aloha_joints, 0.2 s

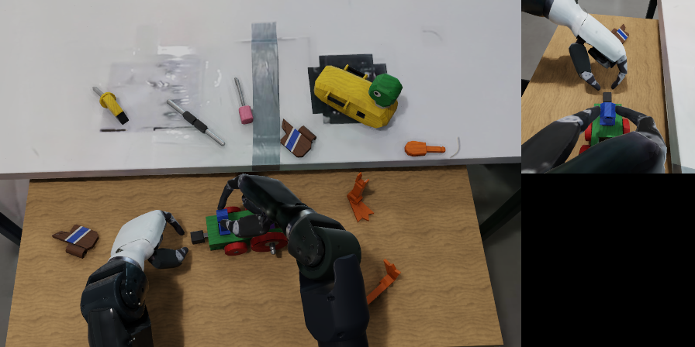R joints -28 11 6 2 -61 15 52, 447 58 46, -15 69 -71, 98 21 0, 18, tips 0 104 169, 1 142 185, -13 98 116, -31 103 119, -51 105 116. L joints -14 -8 14 -12 81 11 -55, 425 130 -38, 21 -67 -71, 95 31 -1, 24, tips 37 93 173, 37 136 184, 37 94 119, 53 96 115, 70 102 111. Camera 126 -17 905, 42 2 -91, 4 -100 0
[-0.251, -0.131, 0.252, -0.213, 1.415, 0.193, -0.953, 0.29, 0.037, 0.093, 0.173, 0.037, 0.136, 0.184, 0.037, 0.094, 0.119, 0.053, 0.096, 0.115, 0.070, 0.102, 0.111, -0.482, 0.197, 0.113, 0.031, -1.061, 0.256, 0.916, 0.21, 0.000, 0.104, 0.169, 0.001, 0.142, 0.185, -0.013, 0.098, 0.116, -0.031, 0.103, 0.119, -0.051, 0.105, 0.116]

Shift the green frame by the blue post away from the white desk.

[-0.251, -0.131, 0.252, -0.213, 1.415, 0.193, -0.953, 0.35, 0.037, 0.093, 0.173, 0.037, 0.135, 0.183, 0.037, 0.094, 0.119, 0.053, 0.096, 0.115, 0.070, 0.102, 0.111, -0.474, 0.199, 0.113, 0.026, -1.066, 0.261, 0.911, 0.00, 0.000, 0.104, 0.169, 0.001, 0.142, 0.185, -0.013, 0.098, 0.116, -0.031, 0.103, 0.119, -0.051, 0.105, 0.116]
